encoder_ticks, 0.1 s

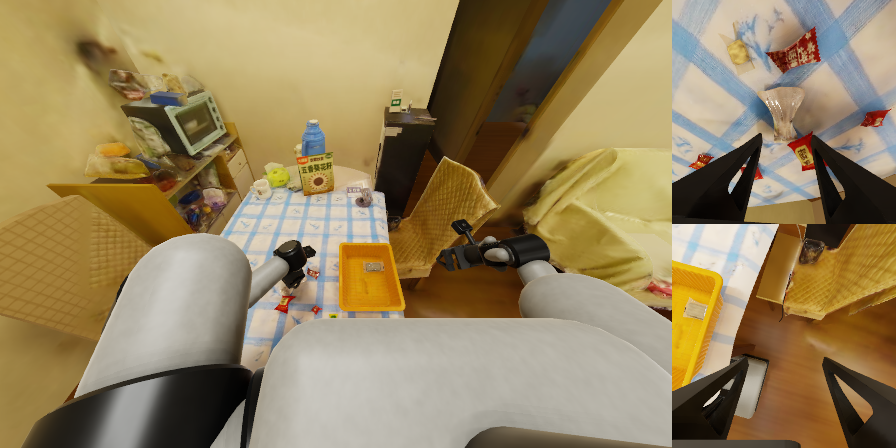R joints 26 45 26 -138 25 73 -25, 429 -331 148, 48 13 -87, 26 -97 0, 89. L joints 1 44 -31 -123 -43 82 -70, 392 222 56, -1 0 -100, -72 -69 1, 58. Torso joints 686. Base. Camera 66 61 690, 69 0 -72, 0 -100 0
2341,2562,2349,474,2338,2884,1766,89,2057,2543,1690,652,1555,2982,1251,58,686,0,0,2048

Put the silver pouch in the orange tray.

2341,2562,2349,474,2338,2884,1766,89,2057,2538,1690,659,1555,2975,1251,74,686,0,0,2048
